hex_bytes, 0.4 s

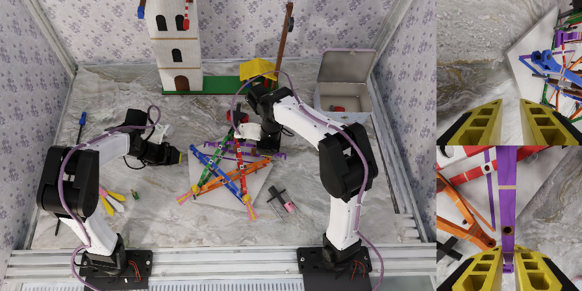R 135 883 477, 1 100 -1, 19 1 98, 10. L -154 913 456, 64 76 11, 76 -60 -23, 17. Camera 953, -2 87 49, 100 2 0

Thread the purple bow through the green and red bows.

8FE8037FD800800800FFB800800800800800800CE4
